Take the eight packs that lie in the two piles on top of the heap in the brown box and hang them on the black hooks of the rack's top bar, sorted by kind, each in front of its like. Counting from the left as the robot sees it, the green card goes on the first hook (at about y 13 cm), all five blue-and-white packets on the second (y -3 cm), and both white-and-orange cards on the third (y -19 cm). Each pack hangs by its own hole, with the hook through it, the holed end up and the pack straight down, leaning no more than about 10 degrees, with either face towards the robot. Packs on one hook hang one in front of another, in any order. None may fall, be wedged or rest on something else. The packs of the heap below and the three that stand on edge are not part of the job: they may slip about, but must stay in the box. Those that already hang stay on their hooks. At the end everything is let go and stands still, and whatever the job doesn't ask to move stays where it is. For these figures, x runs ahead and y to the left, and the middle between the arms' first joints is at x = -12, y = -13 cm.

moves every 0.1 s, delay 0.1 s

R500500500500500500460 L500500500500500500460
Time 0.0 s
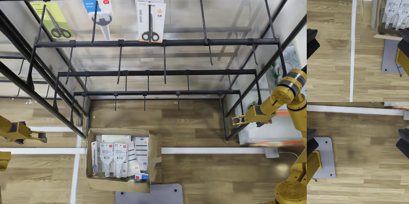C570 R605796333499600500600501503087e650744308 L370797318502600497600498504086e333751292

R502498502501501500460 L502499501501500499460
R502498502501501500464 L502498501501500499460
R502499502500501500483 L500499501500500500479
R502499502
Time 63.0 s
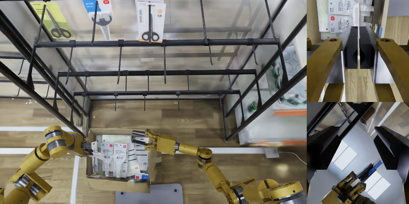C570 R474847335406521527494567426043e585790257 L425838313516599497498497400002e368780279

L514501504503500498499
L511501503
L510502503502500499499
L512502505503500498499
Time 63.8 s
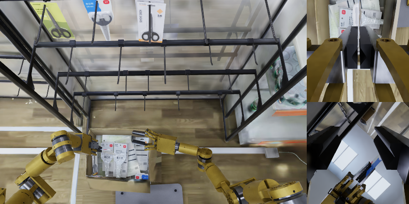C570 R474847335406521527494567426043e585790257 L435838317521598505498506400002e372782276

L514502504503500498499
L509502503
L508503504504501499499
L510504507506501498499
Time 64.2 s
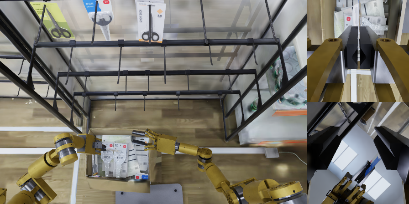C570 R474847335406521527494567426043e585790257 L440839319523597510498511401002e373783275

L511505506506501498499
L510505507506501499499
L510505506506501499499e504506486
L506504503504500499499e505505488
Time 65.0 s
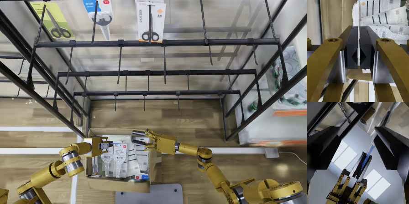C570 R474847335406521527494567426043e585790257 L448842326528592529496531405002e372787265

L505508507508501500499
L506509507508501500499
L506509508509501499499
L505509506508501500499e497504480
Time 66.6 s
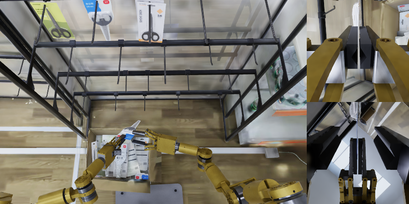C570 R474847335406521527494567426043e585790257 L466843331533571562494567426002e375791244

L525481480
L524481480
L515488488
L507496496
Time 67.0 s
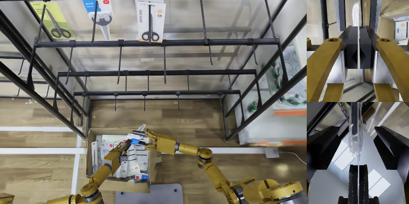C570 R474847335406521527494567426043e585790257 L473837325534571562494567426002e381791241

hold
hold
R500500500500500500460
R500500500500500500460
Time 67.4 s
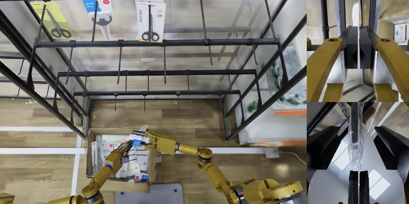C570 R474847335406521527494567426022e585790257 L473837325534571562494567426002e382791241

R500500500500500500468
R500500500500500500488
R500500500500500500494
R500500500500500500493
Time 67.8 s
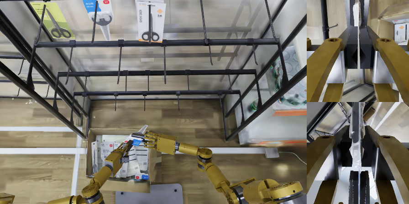C570 R474847335406521527494567426007e585790257 L473837325534571562494567426002e382791241

R500500500500500500494
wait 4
L499500500500500500534
L499500501500500501534
L498496497500501501540
L497491492500501500533
L495490490500500500521
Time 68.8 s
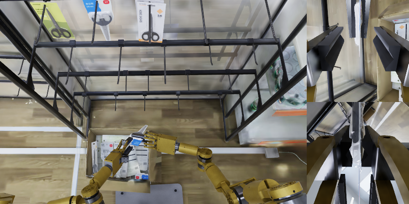C570 R474847335406521527494567426007e585790257 L472835324534571562494567426050e382791240

L495491490500500500509
L497494493
R500500500479505506493 L499498497493484486532
R500500500457509511493 L499500500486468472532
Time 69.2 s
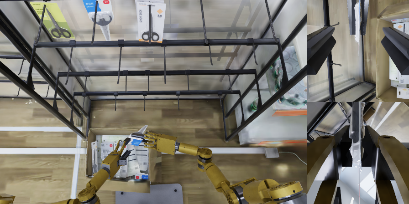C570 R474847335406521527489556418007e585790257 L471831322534570563508564424068e383791235

R500500499453510512493 L500503497483465468522
R500499500454510512493 L500503496482465468505
R500501499453510512493 L500503496482464468500
R500500500453510512493 L501502496482464468500e517493478
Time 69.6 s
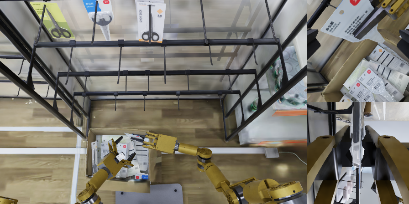C570 R474847334406521526470482406007e585790257 L471831322534570563572523435090e390789221

R500500500453510512494 L501503496482465468500e513494484
R500500501453511512494 L500501499484465469500
R496490491474506507494 L498490507491480483500
R491480480495501501494 L498480514497496497500e505506527
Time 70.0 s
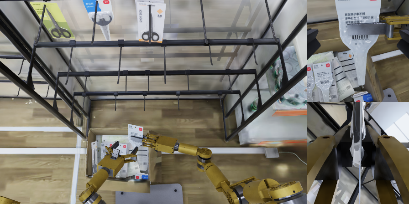C570 R473845335406520528466429438007e586790255 L470832322533571562594480473090e397787217

R489476475 L498472523e498511544
R489475474 L497469527
R494485483 L498481517
R498496494 L500492507e498502511
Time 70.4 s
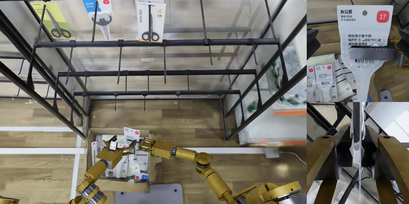C570 R469836326406520527467429438007e589791246 L469821330533571562594479473090e399789226

Le496502506
hold
hold
hold
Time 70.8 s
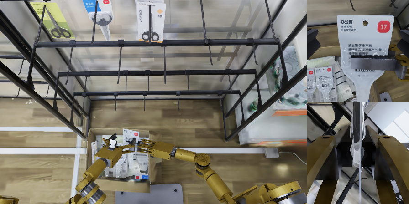C570 R469836325406520527467429438007e589791245 L469822330533571562594479473090e399789228

R497498497
R493495494
R492494493
R493494493
R495496495
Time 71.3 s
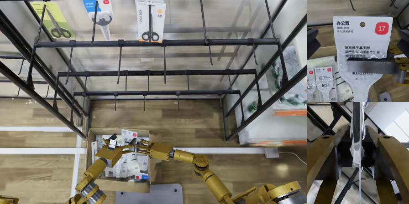C570 R466834324406521527467429438007e588791243 L469822330533571562594479473090e399789228

R494493493
R493488489
R493486486
R493486486
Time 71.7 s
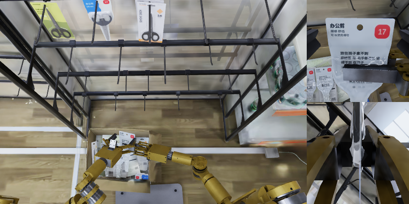C570 R464830320406521527467429438007e588791240 L469822330533571562594479473090e399789228

R496492492
R499497497e504501501
hold
hold
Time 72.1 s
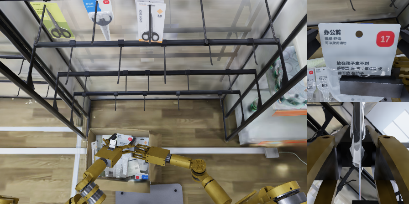C570 R462829317406521527467429438007e589791238 L469822330533571562594479473090e399789228

hold
hold
L500500500500500501480
L501500500500500501480
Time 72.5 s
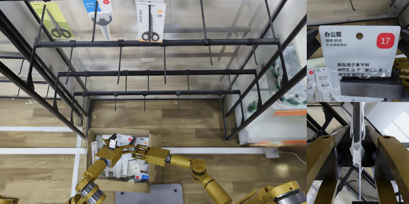C570 R462829317406521527466429438007e589791238 L469822330533571562594480473085e399789228

L501500500501500500486
L500500500500500500488
L499501499500500500488
L500499501500500500488
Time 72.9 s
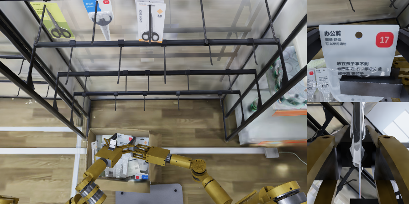C570 R462828318406521527466429438007e590791238 L469821330533571562594480473083e399789228

hold
hold
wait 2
R500500500500499500539
R500501500500499500539
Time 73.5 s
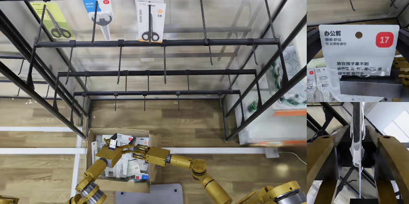C570 R462828318406521527467429438013e590791238 L469822330533571562594480473083e399789228

R500500501500500500531
R500500500500500500512
hold
hold
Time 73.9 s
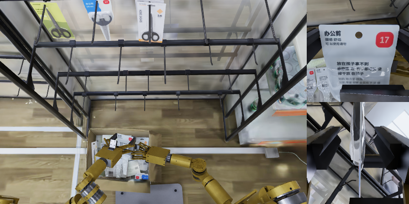C570 R462828318406521526467429438043e590791239 L469821330533571562594480473083e399789229

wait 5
L496499503
L491498507
L489496510e482505522
L489495511e478506527
L487494513
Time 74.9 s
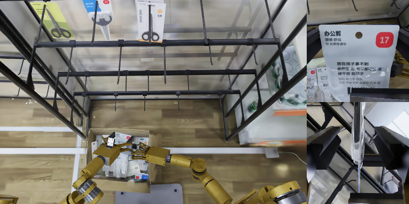C570 R462828318406521526467429438043e590791239 L466821333533572561594480473083e396790233

L488495512
L489496511
L491496509e485501517
L482486515504499500490e477502518
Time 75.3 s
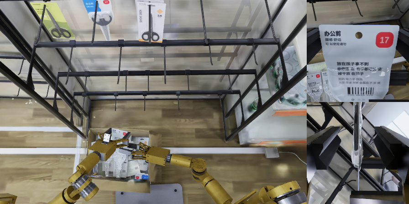C570 R462828318406521526467429438043e590791239 L461819338533571562594479473083e389791240

L472474525509500501490
L476467519514499501490
L485463510517499501490
L491466501517500501490
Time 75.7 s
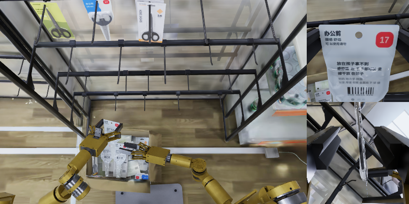C570 R462828318406521526467429438043e590791239 L453803346532556577594486470083e380791240

L489465503517499501490
L490466502517499501490
L491465503517499501490e484497474
L493465503517499502490e491497476
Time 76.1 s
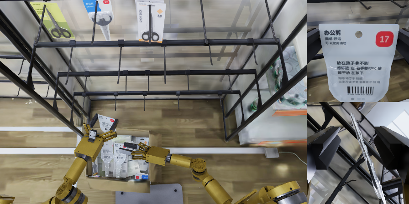C570 R462828318406521526467429438043e590791239 L450785348531533589595494469083e374791232

L496463503516498501490
L503459502516496501490
L509455503517494500490
L519454502515493499490
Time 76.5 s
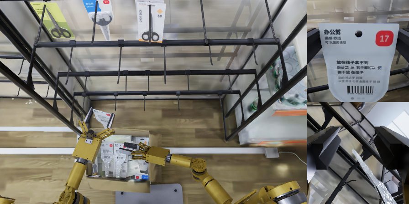C570 R462828318406521526467429438043e590791239 L451767349524510597597500476083e379790229

L524453502513493499490
L528450502512493498490
L528451502512492498490
L528450502512492498490
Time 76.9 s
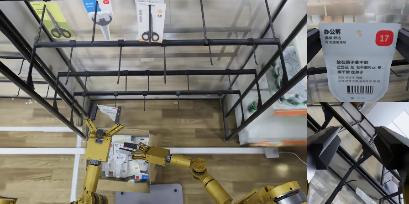C570 R462828318406521526467429438043e590791239 L460750350514494599599501486083e393790234

L528449503512492498490e544490542
L524447505507493498490e546485544
L521442507504494499490
L513442509496495498490
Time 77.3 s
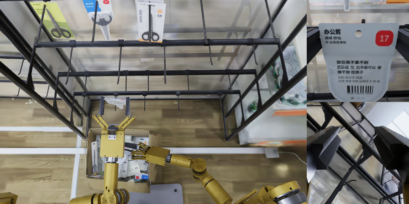C570 R462828318406521526467429438043e590791239 L468729353500487599600501500083e414778258

L507443511489497498490e542427631
L507427510491499498490
L503422511490498500490
L496417508492498501490e515346585
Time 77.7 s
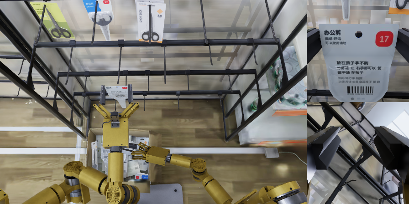C570 R462828318406521526467429438043e590791239 L471714358498508600600499502083e427744291

L488411505494497502490e505357552
L484413501497498501490e498387526
L485422499500500499490
L486438500
